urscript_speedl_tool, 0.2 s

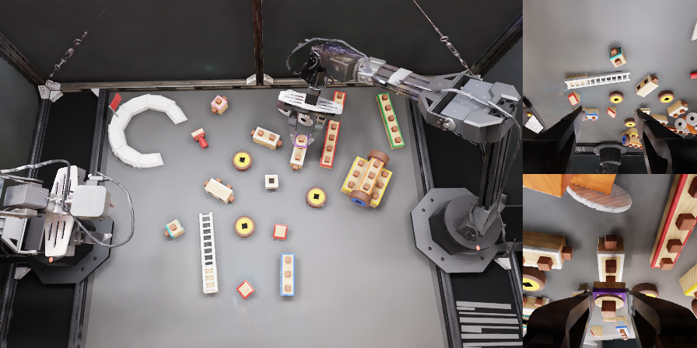R 93 848 366, -12 87 -48, 97 0 -25, 31. L -293 689 137, 44 90 0, -2 1 100, 51. Camera 925, -1 95 31, 100 1 0

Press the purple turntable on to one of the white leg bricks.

speedl(in_tool([0.010, 0.002, 0.003, 0.00, 0.00, 0.00]), a=5) # right
rq_move(255) # right
speedl(in_tool([0.000, 0.000, 0.000, 0.00, 0.00, 0.00]), a=5) # left
rq_move(22) # left
